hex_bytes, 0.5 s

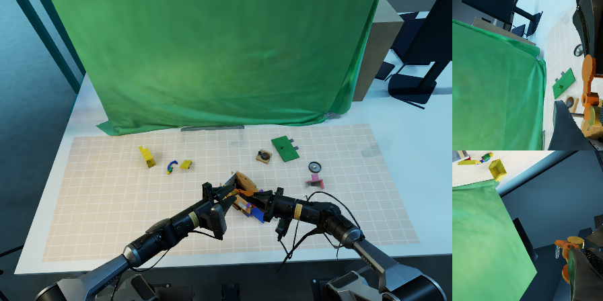R 60 771 347, -91 20 36, -41 -44 -80, 6. L -1 743 348, 76 22 61, 13 87 -47, 32. Camera 1027, -2 83 56, 100 2 0

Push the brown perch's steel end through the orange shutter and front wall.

6275F277CA3365DA72FFF6D3783A9E6965946AEAD2
